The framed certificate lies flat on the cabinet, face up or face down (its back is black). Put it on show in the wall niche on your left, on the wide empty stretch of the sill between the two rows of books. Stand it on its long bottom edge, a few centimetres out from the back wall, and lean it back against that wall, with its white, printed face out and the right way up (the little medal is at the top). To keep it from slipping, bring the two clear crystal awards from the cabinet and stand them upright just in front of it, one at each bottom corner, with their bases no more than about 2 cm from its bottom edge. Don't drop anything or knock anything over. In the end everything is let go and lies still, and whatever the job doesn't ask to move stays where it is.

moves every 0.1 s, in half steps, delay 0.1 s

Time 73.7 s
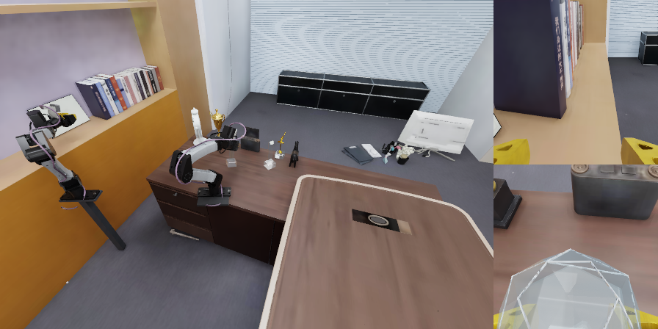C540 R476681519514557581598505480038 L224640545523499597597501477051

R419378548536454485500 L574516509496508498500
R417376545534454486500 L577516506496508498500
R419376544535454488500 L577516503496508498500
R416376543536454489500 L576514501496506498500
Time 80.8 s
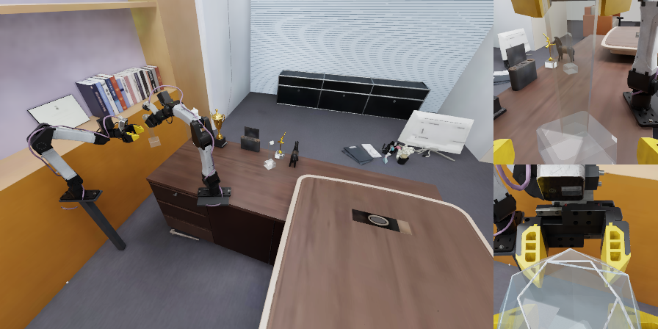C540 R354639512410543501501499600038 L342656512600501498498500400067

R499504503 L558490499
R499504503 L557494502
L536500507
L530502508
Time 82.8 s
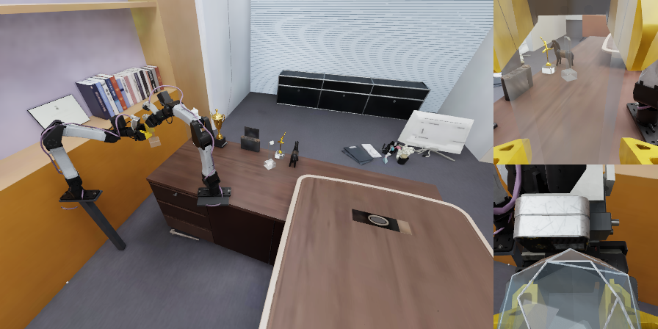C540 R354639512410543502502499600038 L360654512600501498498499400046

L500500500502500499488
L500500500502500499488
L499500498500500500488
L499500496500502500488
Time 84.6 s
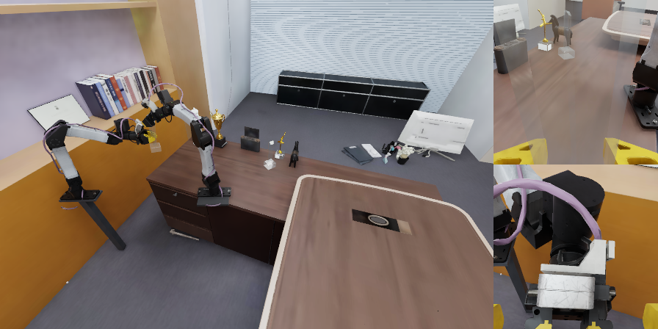C540 R353635513407538503501495600077 L361663512600509498499491400031

R507530495492502488500 L495434496518500483500
R506524498494502492500 L497452499513500487500
R522510500495502493500 L472472505507496493500
R537498501 L446492510
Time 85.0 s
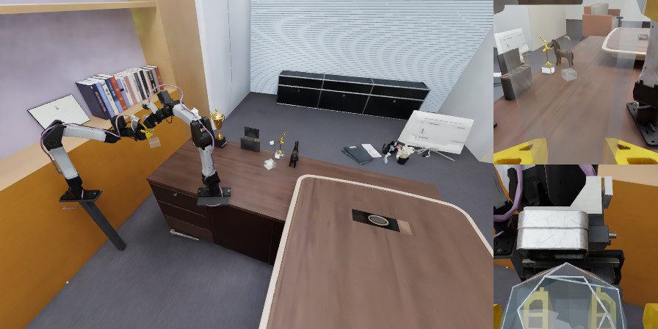C540 R354638512409542502502499600077 L360653511600500498498500400031

R550482499 L429506520496488505500
R559472498 L419520534493480507500
R559468494 L426534548490470510500
R556468493501494502500 L435548557484464511500
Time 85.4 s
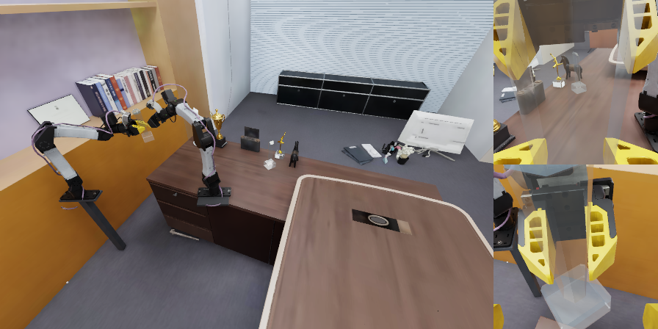C540 R361637512410544504505500600077 L349644513600494502502506400031

R560478510500504500500 L437558567482456512500
R565486523501516502500 L434560577479450512500
R573496532503526501500 L429560580477446513500
R575504536502530499500 L425560581477444513500
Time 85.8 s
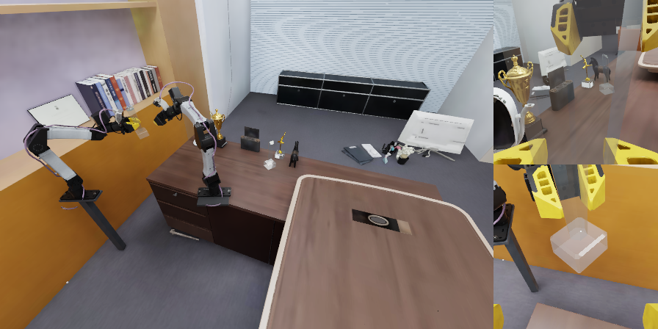C540 R372635515411545510511500599077 L339642520598492519519507402031

R574510541501534497500 L421562576478444510500
R573516547498538497500 L419564573478444510500
R575520546496540498500 L417568569478446510500
R577518544499540498500 L414568569478446510500
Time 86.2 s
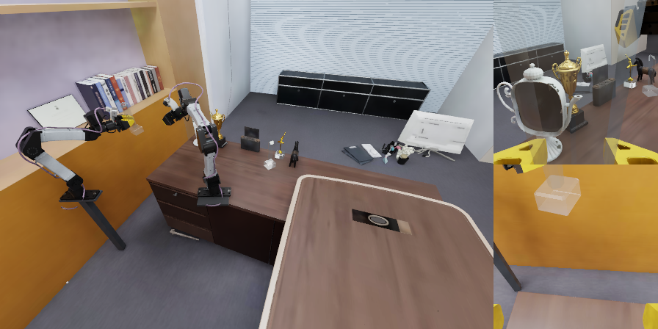C540 R384637520415547525528500596077 L328640528591492541542506409031

R580516542500542500500 L409568565477446509500
R579512540503542501500 L408568561477446509500
R579512538503542501500 L406568555478446508500
R581510537503542501500 L404570551478446508500
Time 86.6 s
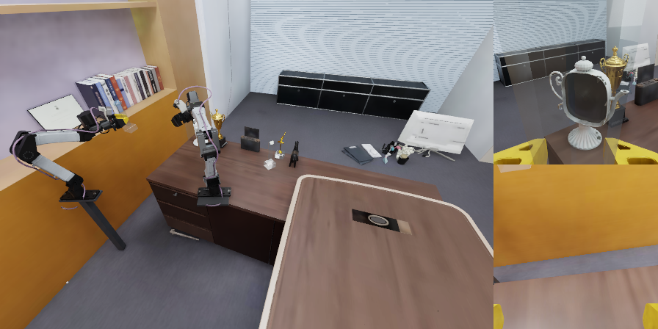C540 R398641524423550541547501588077 L315640534579492561562504421031

R583512535503544501500 L402572545478446508500
R583514533504544499500 L402572541478448508500
R583516528504544499500 L402572538480448506500
R585516524506544501500 L403570540479450505500
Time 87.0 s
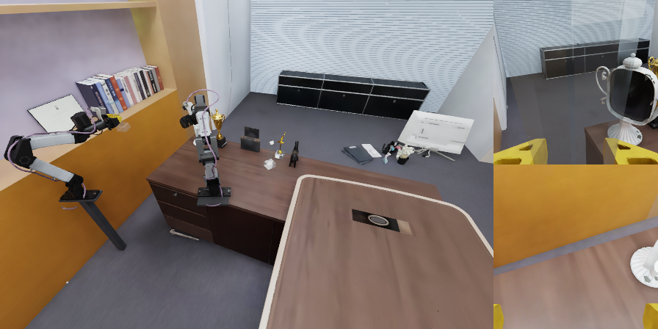C540 R411646527435552556565501576077 L301641538563492577578502437031

R584516520506544501500 L406568543479450505500
R583518515506544501500 L407566545479450505500
R582516514506544501500 L409566548479450505500
R585518514506546501500 L410564550481452504500
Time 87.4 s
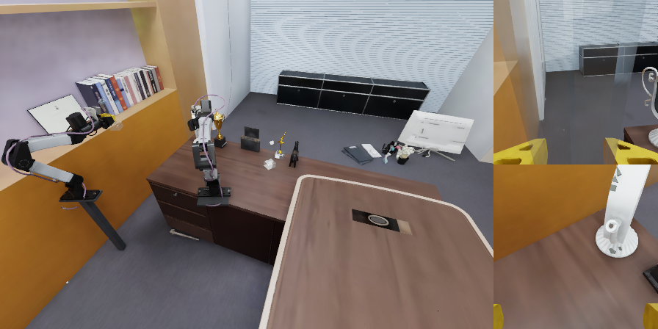C540 R425651527450553568581500559077 L288640541545492589589501455031

R586518516507546503500 L411562554481454504500
R586518516507546503500 L413558557481454504500
R587516518507546500500 L415554563481454504500
R586512519507544500500 L421550569482456502500
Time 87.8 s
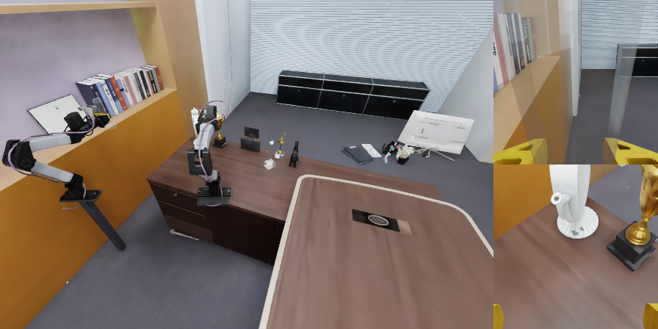C540 R438656526467554578592500539077 L276642546526493596597500474031

R588512522509544499500 L423536575484456501500
R591512523509544499500 L423524575488456501500
R592512524509544499500 L424516577490458500500
R590508525511544498500 L425516578491458501500
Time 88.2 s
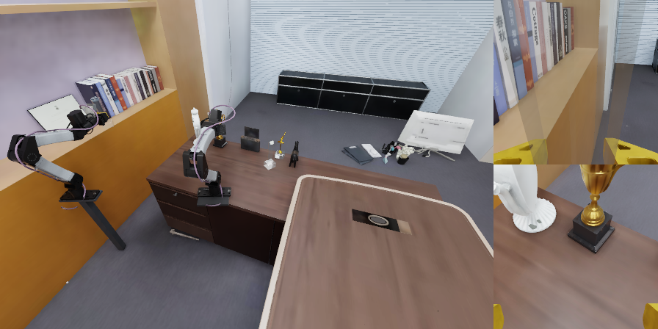C540 R451662526485555583598500518077 L266643555507497600600499493031

R591506527511544498500 L423520579491458501500
R593506529512544496500 L423524579493458500500
R596504531512544496500 L420530577493460500500
R596506534512544496500 L417530574493460500500
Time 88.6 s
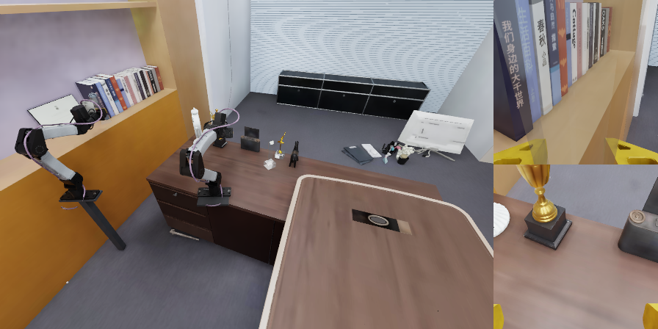C540 R464666528504555584600498497077 L256641566490498599599499510031

R599506531512544496500 L415532571494458499500
R600504526514544495500 L414532569494458499500
R602502517514544495500 L414536566496460501500
R603502512514544495500 L412540563494460499500
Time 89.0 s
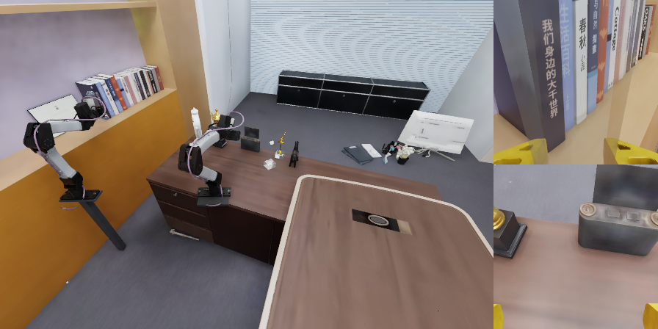C540 R477671530521555581597498476077 L246642576473499596596499527031

R603502505515546494500 L410546560494460499500
R602504500515546494500 L410552557494460499500
R601504491514546493500 L410556552494460499500
R601502489514546493500 L409560551494460499500
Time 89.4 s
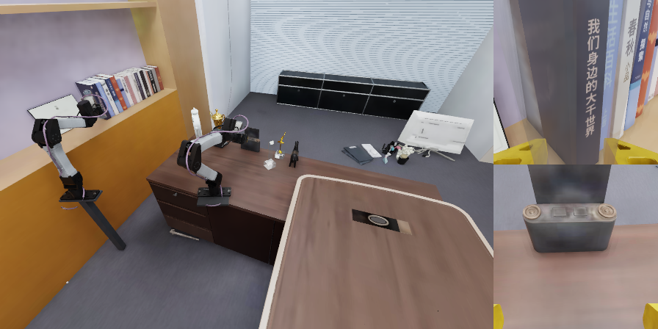C540 R491676529539553575590497456077 L234643584457498590591498543031

R600502480514546493500 L407564545494460499500
R598504476514546493500 L406566540492462498500
R596504470514544493500 L406566536492468498500
R594504467515544490500 L405566534492472498500
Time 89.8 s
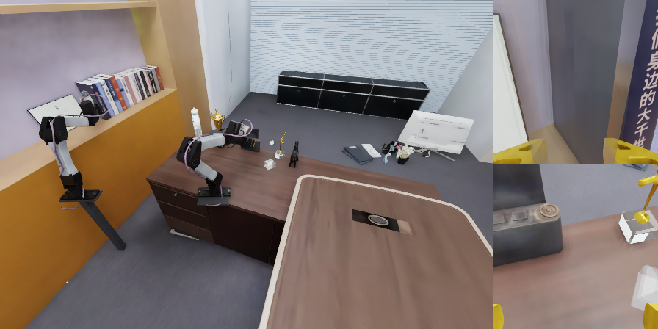C540 R504680524555552566578497438077 L222647591443497582582498556031

R590504462515544490500 L406566533493480500500
R582502461515542490500 L412564531492486498500
R566492472513534491500 L435562525490492500500
R557490473512530489500 L454558525490496500500
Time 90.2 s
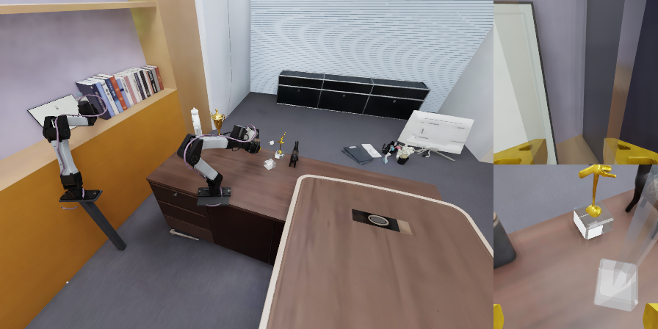C540 R515684518567550554564497423077 L208650594435497576576497565031

R550490478512526489500 L470556523492498498500
R548494474510524490500 L474556525492500498500
R543494478510522493500 L478558525490500500500
R538492481510520493500 L480558524490502500500
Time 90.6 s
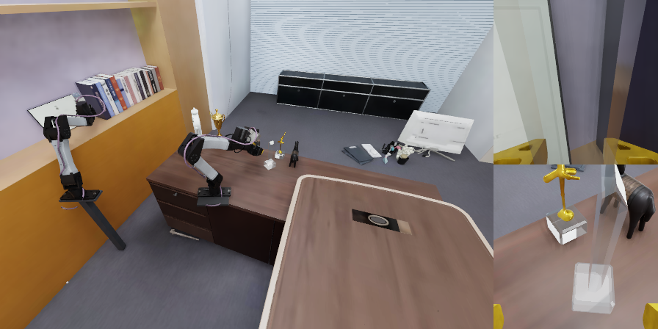C540 R520685514574548548555497417077 L204651596435497575576497565031

R531490488509516492500 L478558518490500500500
R524490493507512493500 L474560515490498500500
R519490496507508493500 L476560514492496498500
R518488498508508494500 L478564518490498500500
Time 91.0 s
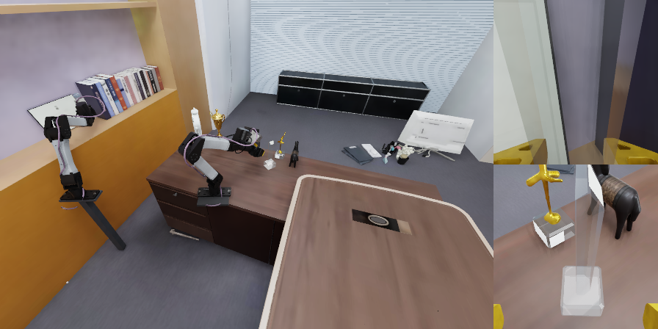C540 R522685512577546544552497414077 L202653597435496576576497565031

R518490498507508495500 L478568518489498498500
R516488499507506495500 L481564515489498498500
R514490500505506497500 L482558512489496498500
R510490500504504495500 L486552512492498498500
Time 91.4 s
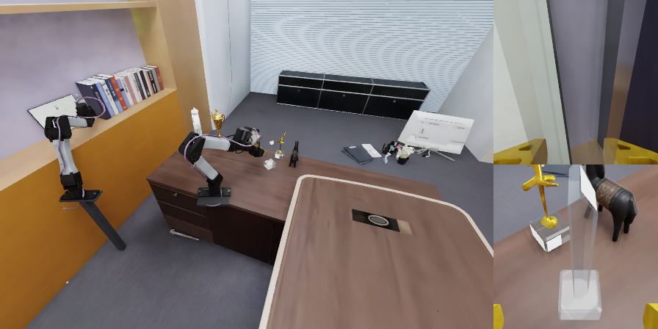C540 R524685512578545544550498413077 L201655597436497576576498564031

R506494501 L486550512492498498500
R503494501 L486550512492498498500
L485552510492496498500
L487550509489496498500
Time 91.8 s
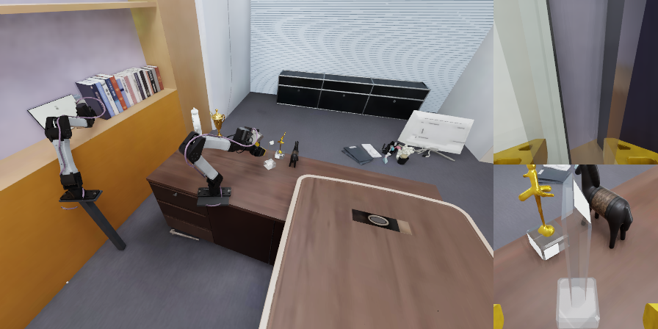C540 R525684512580543543548498412077 L201656598436497576576498564031

L492538506492498498500
L496516501
L496512498
L496512498
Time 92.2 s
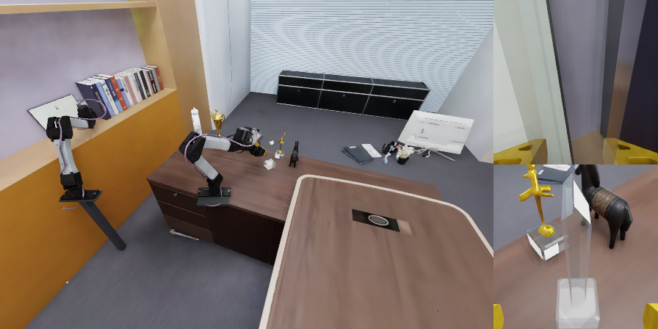C540 R525684512580543543548498412077 L200660599435498576576499565031

L496512498
L497512499
L500512500
L500512500
L500512500
L503512501
L503512501
L501510502
R513510508 L501512502496500498532
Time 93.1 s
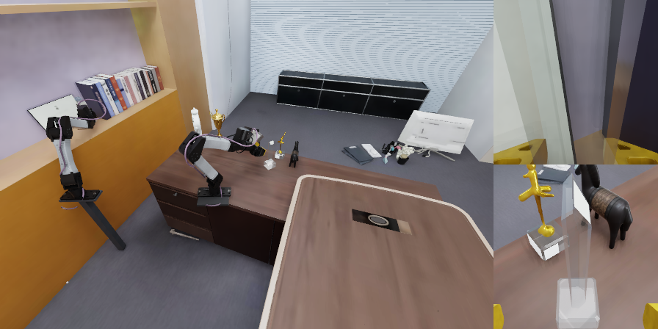C540 R525684512580543543548498412077 L199660599435498576576499565031

R527518515498502501500 L503510501496500498532
R538520520 L503520501492500498518
R546506524505504497500 L503542501483500497500
R550484526509504492500 L500546500482500498500
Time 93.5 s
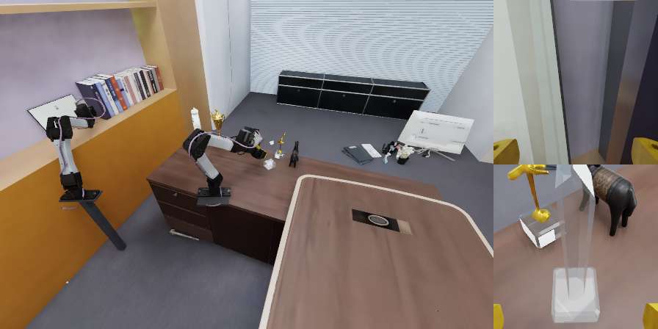C540 R527691513578549540547497412077 L199655599435493576576495565062

R553472531511502488500 L500546500482500498500
R552468530511502488500 L516544481483500497500
R549472529511500488500 L534538465483500497500
R546472529510498490500 L541516450489498498506
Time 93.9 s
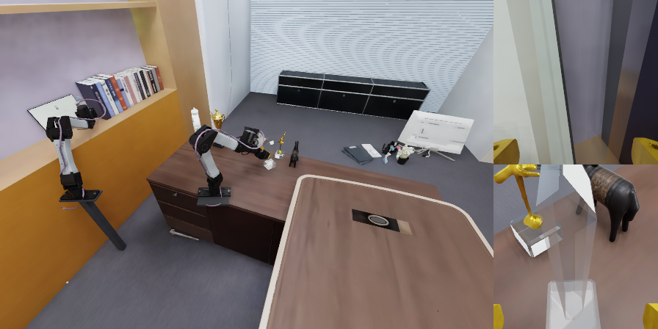C540 R533693515579548539546497411077 L200661597435499576576499565062

R541474528509498492500 L545482452500500500506
R535472527509496492500 L539466458
R526472523509496492500 L522472472506498501500
R524476520507496493500 L516484477
